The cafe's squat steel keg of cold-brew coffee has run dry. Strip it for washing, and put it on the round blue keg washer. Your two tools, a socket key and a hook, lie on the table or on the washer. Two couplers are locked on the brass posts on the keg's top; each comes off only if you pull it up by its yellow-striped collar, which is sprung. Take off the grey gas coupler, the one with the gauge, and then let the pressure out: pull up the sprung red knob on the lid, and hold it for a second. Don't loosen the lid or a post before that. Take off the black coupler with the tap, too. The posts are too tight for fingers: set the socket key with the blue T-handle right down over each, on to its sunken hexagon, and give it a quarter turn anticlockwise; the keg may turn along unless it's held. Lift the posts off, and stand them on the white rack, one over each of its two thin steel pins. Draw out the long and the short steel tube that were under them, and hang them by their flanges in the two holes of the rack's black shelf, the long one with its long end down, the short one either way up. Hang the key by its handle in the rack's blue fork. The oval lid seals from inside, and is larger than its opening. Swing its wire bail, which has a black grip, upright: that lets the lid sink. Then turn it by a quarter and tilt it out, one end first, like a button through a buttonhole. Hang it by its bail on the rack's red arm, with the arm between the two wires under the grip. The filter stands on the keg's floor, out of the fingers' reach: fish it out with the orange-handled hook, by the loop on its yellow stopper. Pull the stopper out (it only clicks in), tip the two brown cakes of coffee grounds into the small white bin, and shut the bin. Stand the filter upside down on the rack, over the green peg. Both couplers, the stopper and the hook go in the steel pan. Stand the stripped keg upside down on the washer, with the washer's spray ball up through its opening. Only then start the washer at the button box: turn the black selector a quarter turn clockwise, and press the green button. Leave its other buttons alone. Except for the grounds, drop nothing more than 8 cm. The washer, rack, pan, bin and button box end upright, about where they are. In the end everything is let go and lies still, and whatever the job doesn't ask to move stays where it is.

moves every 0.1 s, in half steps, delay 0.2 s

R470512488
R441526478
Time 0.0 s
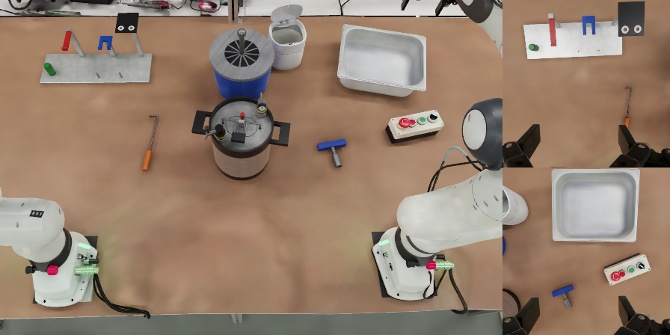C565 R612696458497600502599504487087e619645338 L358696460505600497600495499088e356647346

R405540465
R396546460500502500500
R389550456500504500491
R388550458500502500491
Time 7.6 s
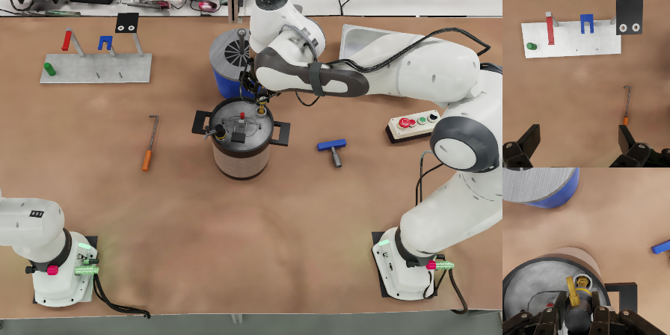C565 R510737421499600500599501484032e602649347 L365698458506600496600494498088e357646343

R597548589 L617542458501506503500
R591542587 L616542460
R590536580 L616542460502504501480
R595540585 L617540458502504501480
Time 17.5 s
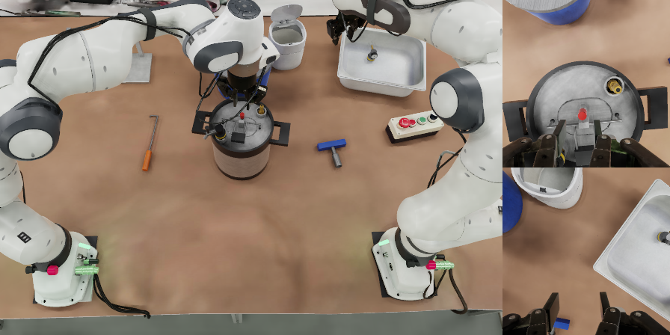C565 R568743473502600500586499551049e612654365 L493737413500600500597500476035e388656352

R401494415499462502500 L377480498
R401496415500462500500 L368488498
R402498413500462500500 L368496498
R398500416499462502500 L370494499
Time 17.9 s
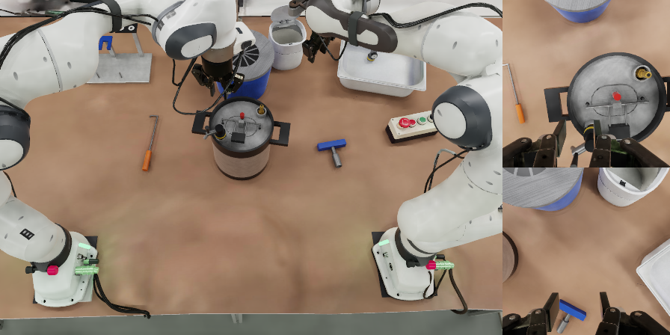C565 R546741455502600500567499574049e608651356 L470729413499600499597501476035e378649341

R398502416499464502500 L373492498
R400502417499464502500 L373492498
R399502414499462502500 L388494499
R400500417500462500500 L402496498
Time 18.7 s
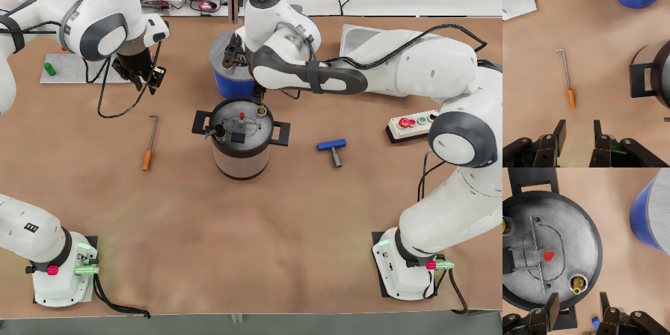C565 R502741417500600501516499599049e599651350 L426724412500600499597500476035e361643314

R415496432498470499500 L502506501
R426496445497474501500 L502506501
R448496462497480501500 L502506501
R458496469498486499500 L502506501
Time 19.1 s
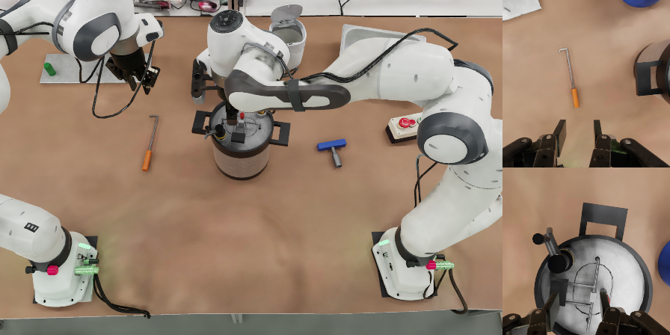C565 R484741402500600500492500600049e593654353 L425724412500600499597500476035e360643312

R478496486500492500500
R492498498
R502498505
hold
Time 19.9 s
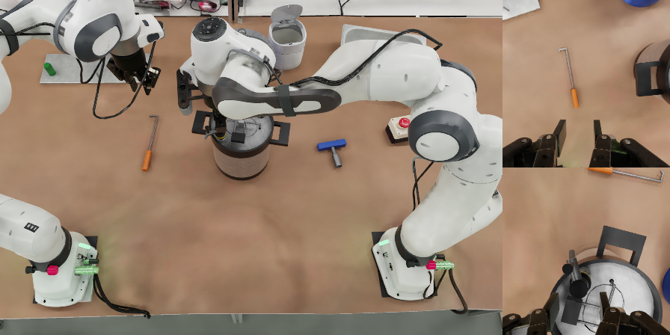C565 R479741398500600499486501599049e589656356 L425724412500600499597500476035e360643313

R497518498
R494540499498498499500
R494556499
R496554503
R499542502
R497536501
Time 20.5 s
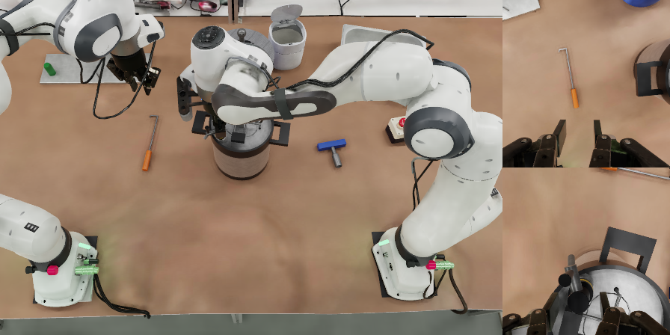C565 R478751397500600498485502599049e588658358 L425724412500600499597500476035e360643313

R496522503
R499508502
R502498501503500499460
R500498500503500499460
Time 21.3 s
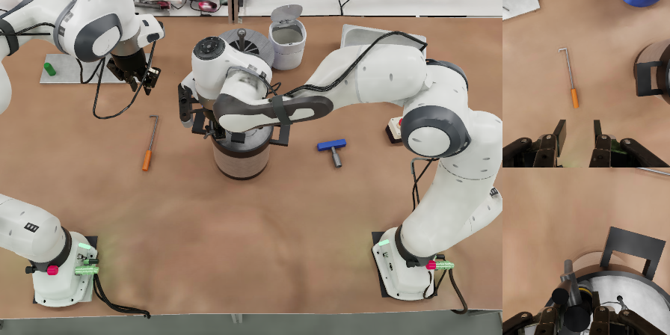C565 R478754397500600499485501599032e587659358 L425724412500600499597500476035e360643313

R502502501500500500468
hold
R500496500
R500490500
R500486500
R502480501
R502480501
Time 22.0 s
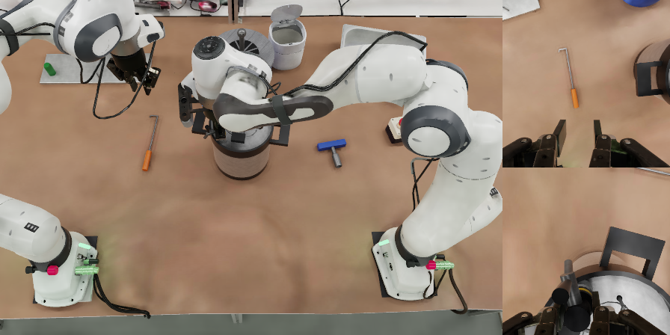C565 R478754397500600499485501599032e587658358 L425724412500600499597500476035e360643313

R502480501
R500472500
R500464500
R500458500
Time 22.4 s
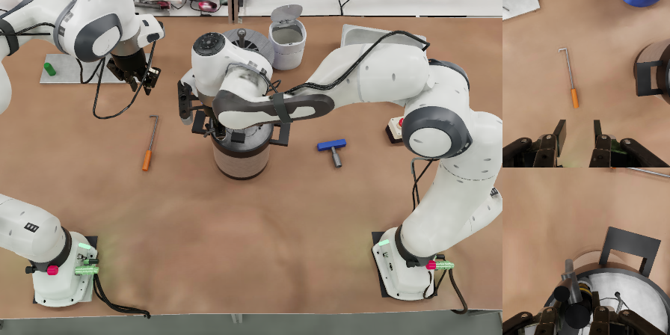C565 R478750398500600499485501599032e588658357 L425724412500600499597500476035e360643313

R501462498
R499480493
R498492495
R500496496
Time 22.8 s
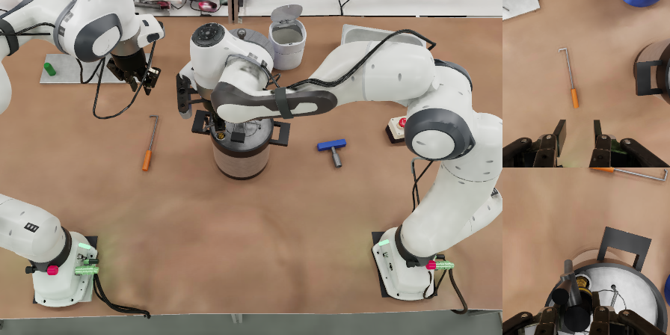C565 R478744398500600499485501599032e588657356 L425724412500600499597500476035e360643313

R499496497
R499496497
R497496496
R499496497
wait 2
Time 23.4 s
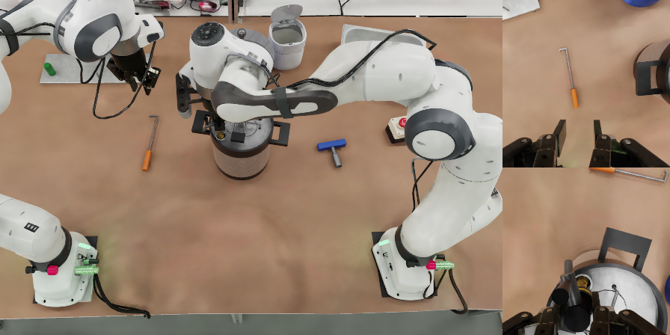C565 R478744398500600499485501599032e589657356 L425724412500600499597500476035e360643313

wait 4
R503468502
R504436505
R536452543500510500490
R564496579500522500490
R582534608500526500490
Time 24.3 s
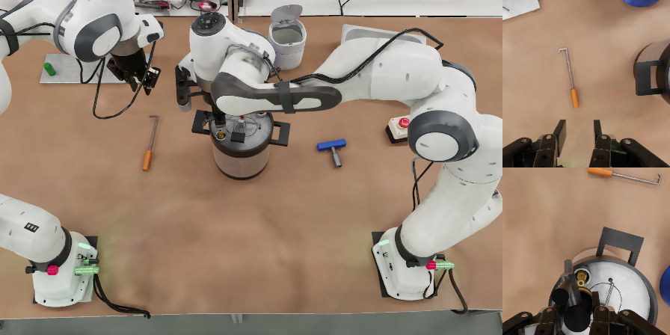C565 R480734400500600500488500599032e591656355 L425724412500600499597500476035e360643313

R576530602499524502490
R576522593500524500490
R581526598502526501490
R583530597502526501490
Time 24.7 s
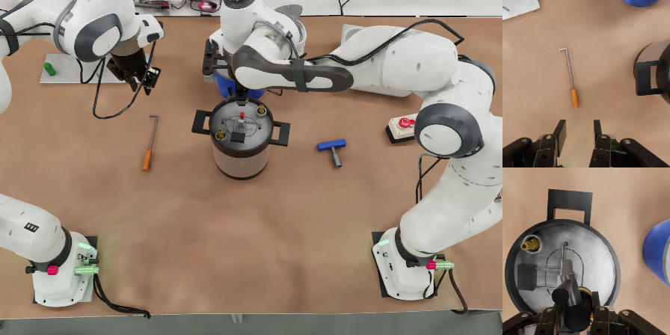C565 R498740423501600499508501600032e596654357 L425724412500600499597500476035e360643313

R583528592500526500490
R586526592500526500490
R586528592502526501490
R589532591501528503490
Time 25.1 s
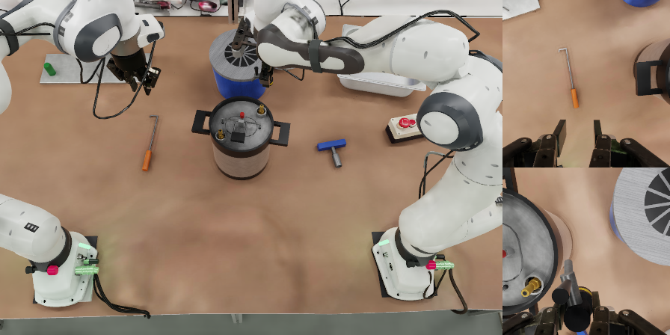C565 R518746443501600499528501596032e601655361 L425724412500600499597500476035e360643313

R591530587500528500490
R593528584500526500490
R593530584500526500490
R597530581502528501490
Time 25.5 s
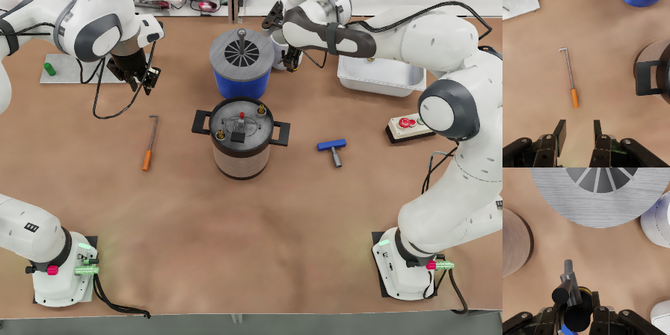C565 R538752462500600499547501588032e605657367 L425724412500600499597500476035e360643313

R599530581500528500490
R600530574500528500490
R601528573500528500490
R605530570500528500490
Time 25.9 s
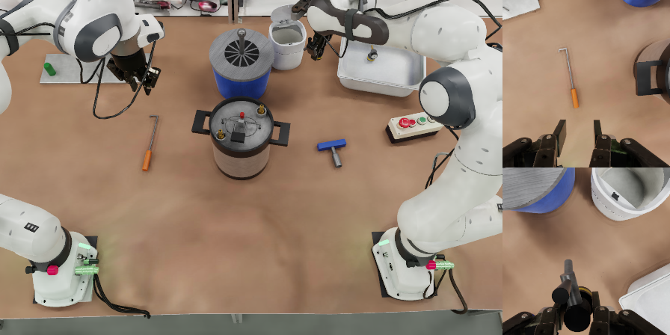C565 R561758478500600499565501576032e610660374 L425724412500600499597500476035e360643313

R606530568500528500490
R608530565500528500490
R610530561502526501490
R612528558503526499490
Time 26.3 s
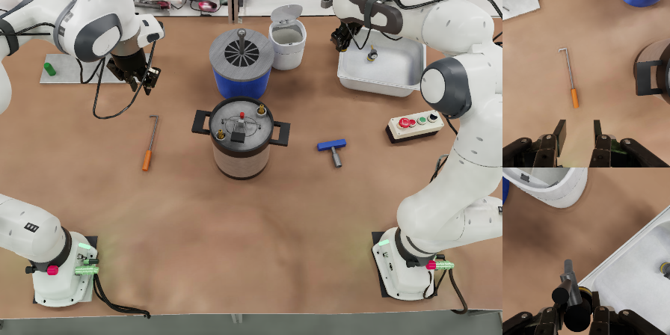C565 R585765492499600499580501560032e616666381 L425724412500600499597500476035e360643313

R614530554501528498490
R615530553500528500490
R617530549499528502490
R619530546500528500490
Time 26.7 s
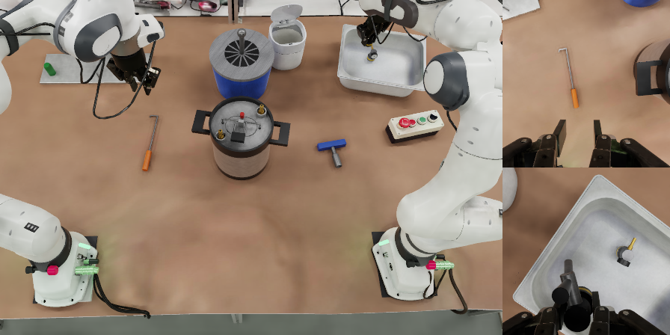C565 R610771503499600500591501542032e622673387 L425724412500600499597500476035e360643313

R617530545498528499490
R596548538498524499490
R583566532500522500490
R544588520501512498490
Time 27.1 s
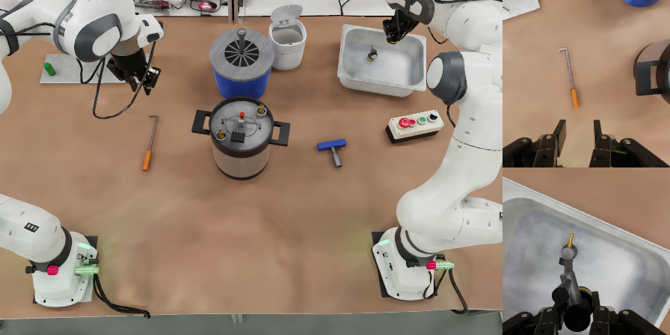C565 R637780512499600499598501520032e629684395 L425724412500600499597500476035e360643313

R517596514
R499594506
R502588505
R503568504
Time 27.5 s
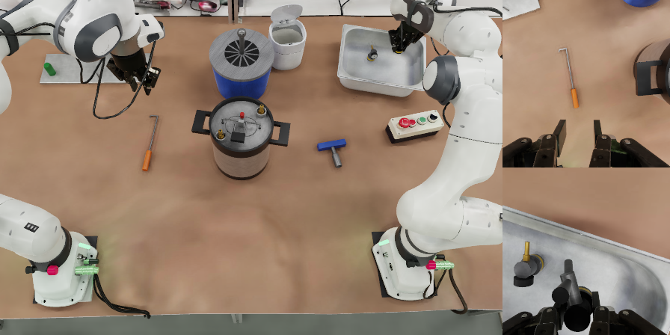C565 R641797513499600499599501517032e632693400 L425724412500600499597500476035e360643313

R503552504
R503522504
R501506503
R501500503500500500518
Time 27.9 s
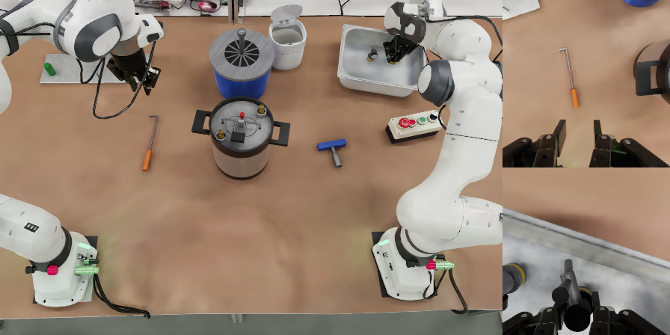C565 R641808514499600499599501517032e632699402 L425724412500600499597500476035e360643313

R500502500500500500518
R500502500500500500518
R497502501500498500511
hold
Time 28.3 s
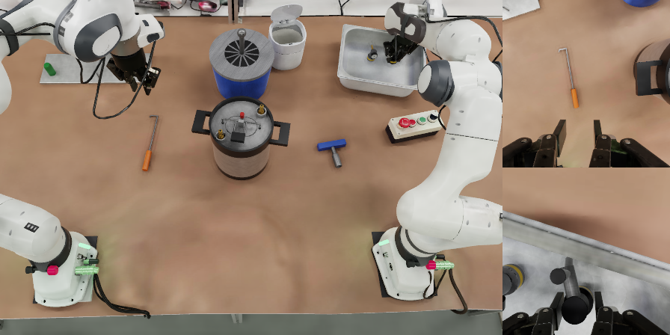C565 R641808514499600500599501516047e632699402 L425724412500600499597500476035e360643313

hold
hold
hold
hold
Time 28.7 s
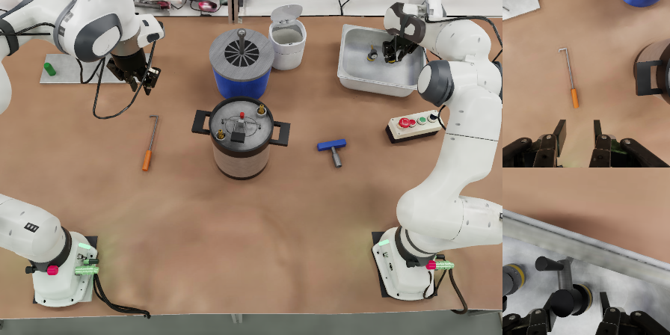C565 R641808514499600500599501517049e632697401 L425724412500600499597500476035e360643313

R502466501
R500432500
R496388495
R491372491
R452402471
R413436451498498499500
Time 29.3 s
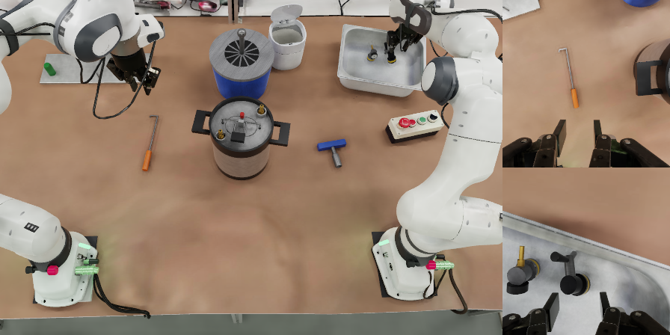C565 R640785514499600500598501517049e629688397 L425724412500600499597500476035e360643313

R383476435
R384488433501496498500
R397498422
R402500418
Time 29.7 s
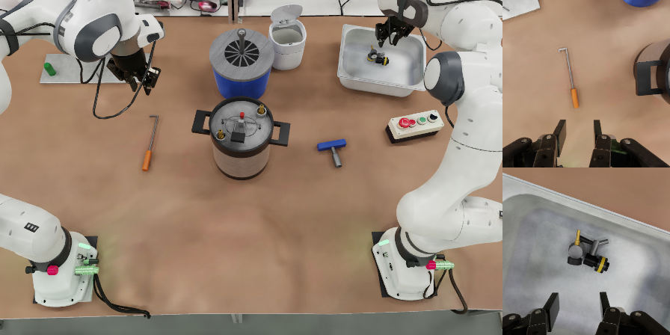C565 R619779503500600499598501520049e624675389 L425724412500600499597500476035e360643313

R406502406501498498500
R411504400
R424508391
R431508386
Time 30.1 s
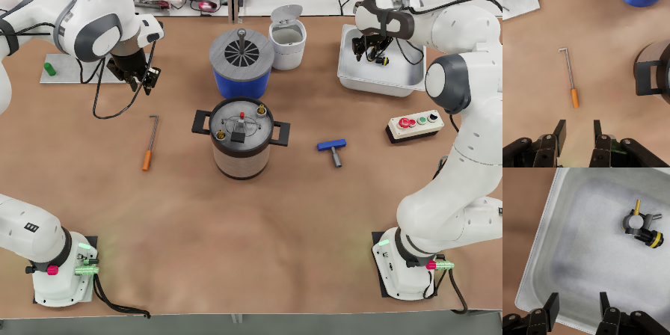C565 R598779485500600499598500521049e618663378 L425724412500600499597500476035e360643313

R439506379502498501500
R446506376
R457508373
R462512371
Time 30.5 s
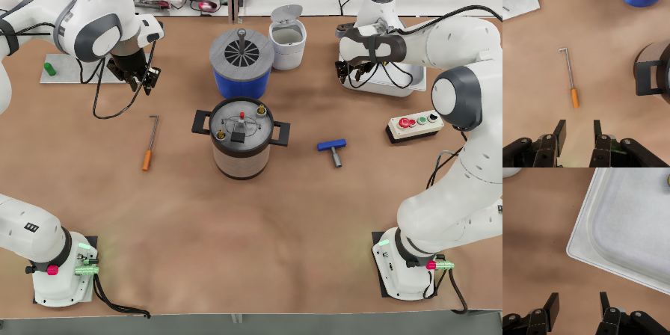C565 R584781461500600499597500523049e614654363 L425724412500600499597500476035e360643313

R472522370
R482528368
R491538373
R495540378
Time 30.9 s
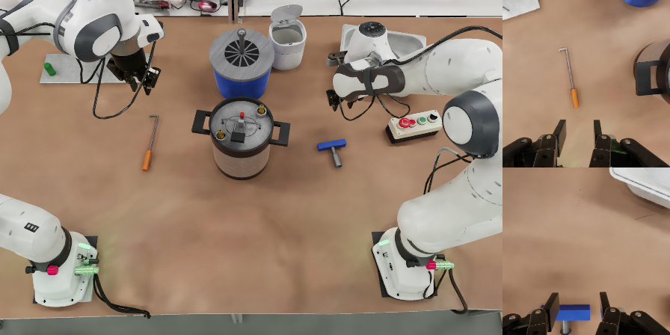C565 R578785434500600499597500523049e613647347 L425724412500600499597500476035e360643313

R499538396
R501532411501502503500
R499522436
R501518450
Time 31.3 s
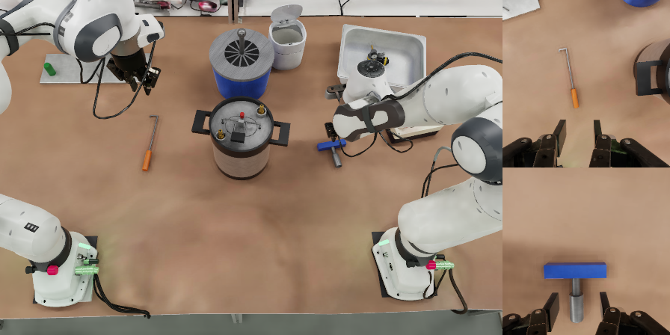C565 R577793411500600500597500522049e612645337 L425724412500600499597500476035e360643313

R500508475
R502502492
hold
hold
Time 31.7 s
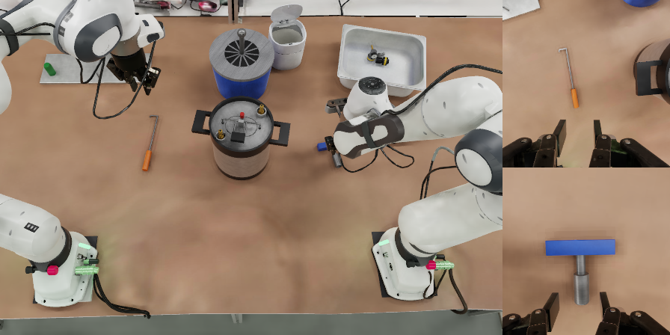C565 R576795405499600500597501522049e612645333 L425724412500600499597500476035e360643313

R502500497
R502500497
hold
hold
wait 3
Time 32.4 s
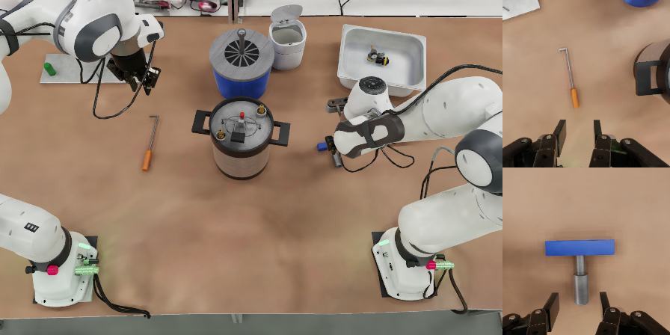C565 R577795405499600500598501522049e612645335 L425724412500600499597500476035e360643313

R498522499
R498544499
R496560503
R497558505
R497546505
R498542503
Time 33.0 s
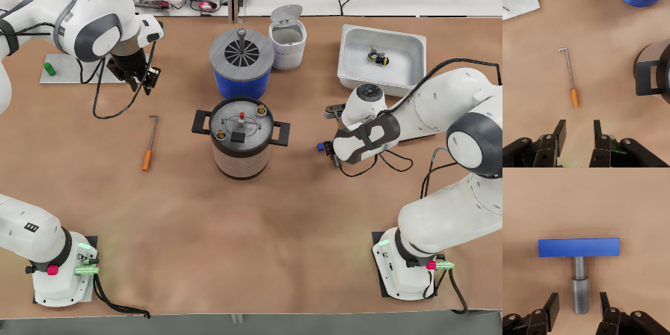C565 R576806405499600499598501522049e610647345 L425724412500600499597500476035e360643313

R500524504
R498508503
R496496503500500500460
R498498499500500500460
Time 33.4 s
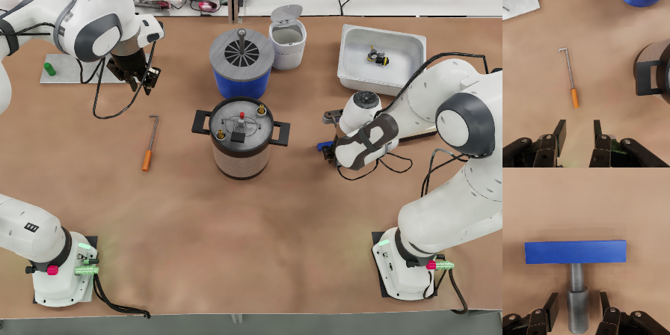C565 R577810405499600500598501522049e609649352 L425724412500600499597500476035e360643313

R498500499500500500460
R499500502500500500463
R499500502500500500473
R499500502500500500475
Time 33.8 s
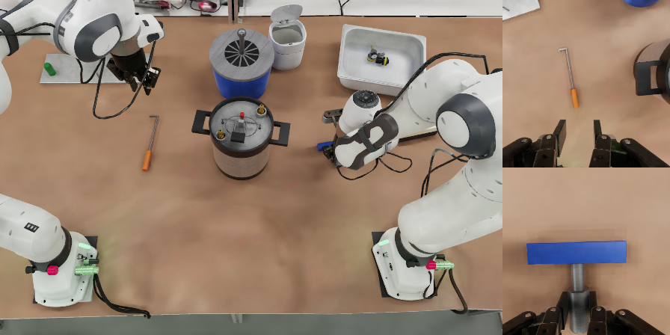C565 R576810405499600500598501522024e609649351 L425724412500600499597500476035e360643313

R500500500500500500475
R500468500500500500475
R500436500
R487394507503496504490
R473382508506492510490
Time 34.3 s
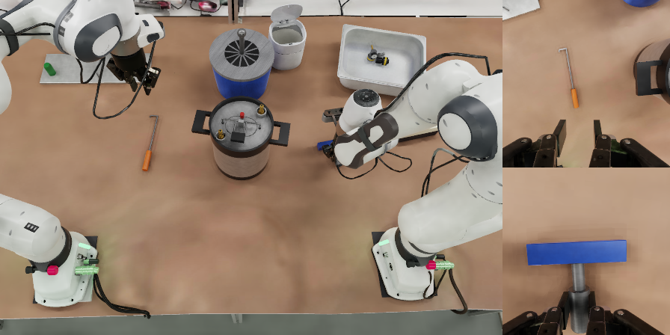C565 R576801406499600500597501522024e611647341 L425724412500600499597500476035e360643313

R457380515507486516490
R453384519508484518490
R448384524507484520490
R449384522507484520490
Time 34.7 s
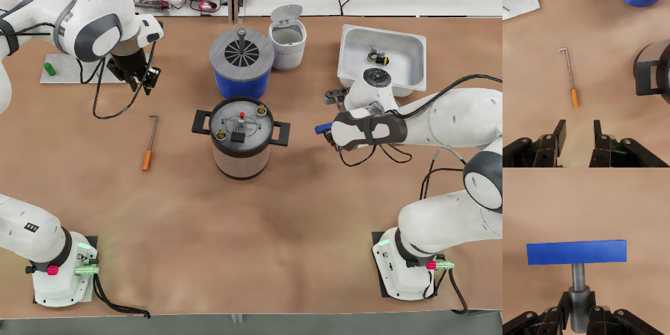C565 R567776410488599507594510532024e616644319 L425724412500600499597500476035e360643313

R450382520507484520490
R449382522507484520490
R449382522507484520490
R448382524507484520490
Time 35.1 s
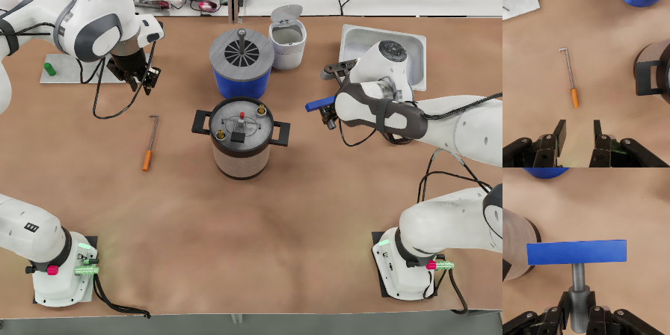C565 R558754415475596510588519543024e620645309 L425724412500600499597500476035e360643313

R441390524509482521490
R433398526511480522490
R424426526514472533490
R421446527518464542490
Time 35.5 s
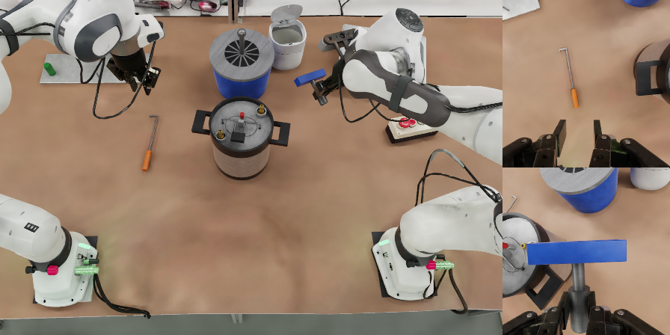C565 R543729421457589513576528558024e624646309 L425724412500600499597500476035e360643313

R416464531522462547490
R407466531523464545490
R410480521522464547490
R426494518522462547490
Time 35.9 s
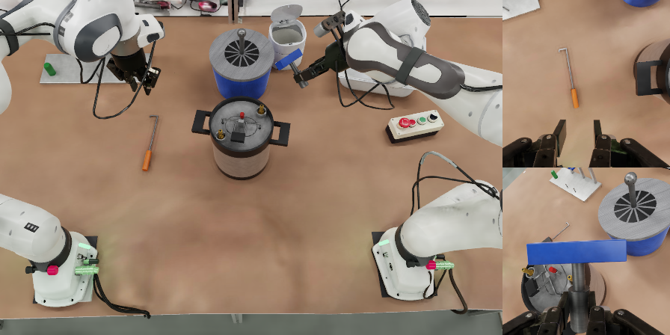C565 R527721426431572510550536579024e625644317 L425724412500600499597500476035e360643313

R438506509522462547490 L530484512499494497500
R435506505522462547490 L561468522497488496500
R442520497522464547490 L598454534496482495500
R446526495522464547490 L612450537493478496500
